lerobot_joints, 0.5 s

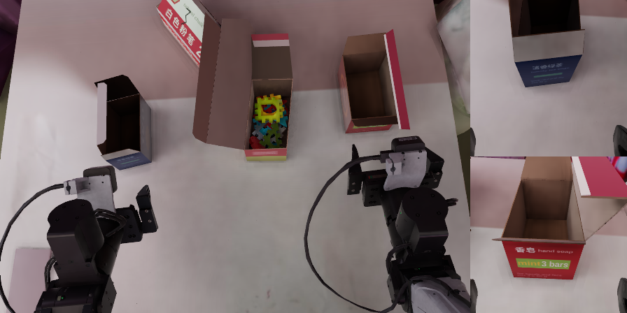R joints 7 89 19 48 0 -2, 378 -182 96, 92 11 -37, 13 -99 3, 98. L joints 7 57 25 -11 -1 -1, 288 268 105, 72 10 -69, 14 -99 0, 98. Camera 160 -14 873, 25 10 -96, 4 -99 -10
{"right_j1.pos": 7.1, "right_j2.pos": 88.8, "right_j3.pos": 19.3, "right_j4.pos": 47.5, "right_j5.pos": 0.3, "right_j6.pos": -1.8, "right_grip.pos": 99, "left_j1.pos": 7.1, "left_j2.pos": 56.8, "left_j3.pos": 24.6, "left_j4.pos": -11.2, "left_j5.pos": -0.6, "left_j6.pos": -0.6, "left_grip.pos": 100}

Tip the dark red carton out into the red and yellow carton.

{"right_j1.pos": 6.7, "right_j2.pos": 89.8, "right_j3.pos": 19.4, "right_j4.pos": 47.8, "right_j5.pos": -2.5, "right_j6.pos": -1.3, "right_grip.pos": 100, "left_j1.pos": 7.1, "left_j2.pos": 56.8, "left_j3.pos": 24.6, "left_j4.pos": -11.2, "left_j5.pos": -0.6, "left_j6.pos": -0.6, "left_grip.pos": 100}
